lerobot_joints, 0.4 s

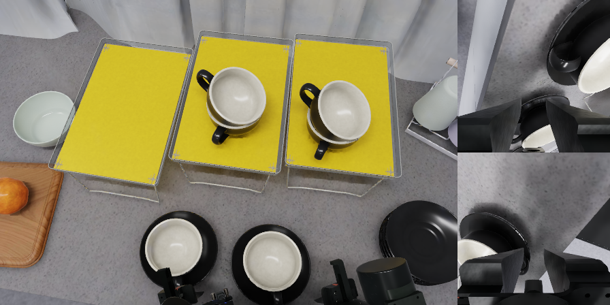R joints 15 83 11 2 -16 -87, 176 -158 77, 21 36 -91, -94 -20 -29, 26. L joints -49 91 16 20 -9 30, 187 51 76, 42 -35 -84, 90 27 35, 29. Camera 149 -9 752, 43 1 -90, -2 -100 -2
{"right_j1.pos": 15.4, "right_j2.pos": 83.3, "right_j3.pos": 11.2, "right_j4.pos": 2.1, "right_j5.pos": -16.2, "right_j6.pos": -86.8, "right_grip.pos": 29, "left_j1.pos": -49.0, "left_j2.pos": 91.0, "left_j3.pos": 16.1, "left_j4.pos": 19.9, "left_j5.pos": -8.8, "left_j6.pos": 29.8, "left_grip.pos": 32}

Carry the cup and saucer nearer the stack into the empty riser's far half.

{"right_j1.pos": -4.4, "right_j2.pos": 107.0, "right_j3.pos": 7.8, "right_j4.pos": 28.7, "right_j5.pos": -40.8, "right_j6.pos": -136.4, "right_grip.pos": 28, "left_j1.pos": -43.0, "left_j2.pos": 97.8, "left_j3.pos": 13.7, "left_j4.pos": 35.9, "left_j5.pos": 7.6, "left_j6.pos": 72.1, "left_grip.pos": 31}
